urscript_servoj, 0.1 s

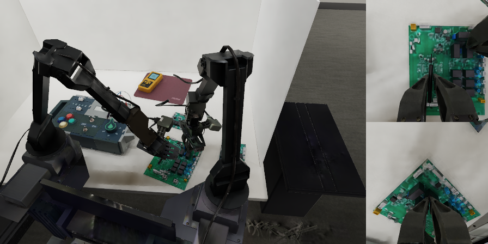R joints 33 17 46 10 31 76, 212 -127 34, -11 6 -99, -78 -63 4, 0. L joints -77 24 33 46 34 -111, 158 -43 41, 41 -4 -91, -11 -99 -1, 7. Camera -368 -282 819, 66 20 -72, 29 -96 0
servoj([0.5734, 0.2930, 0.8040, 0.1662, 0.5388, 1.3339]) # right
rq_move(255) # right
servoj([-1.3504, 0.4147, 0.5787, 0.7993, 0.5920, -1.9394]) # left
rq_move(228) # left

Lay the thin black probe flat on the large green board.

servoj([0.5744, 0.3021, 0.8056, 0.1659, 0.5306, 1.3372]) # right
servoj([-1.3597, 0.4436, 0.5739, 0.8277, 0.5722, -1.9712]) # left
rq_move(255) # left
